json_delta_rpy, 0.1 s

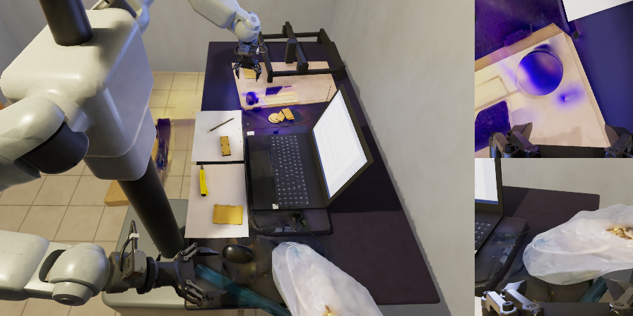R 301 -331 202, 80 22 -56, 27 -96 1, 89. L 357 585 94, 4 18 -98, -97 22 0, 86. Camera 345 -538 901, -2 62 -78, 100 3 0

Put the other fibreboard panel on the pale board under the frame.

{"left": {"position": {"x": -1.0, "y": -14.0, "z": 0.8}, "rotation": {"roll": 0.0, "pitch": 0.0, "yaw": -2.1}, "grip": 0.97}}
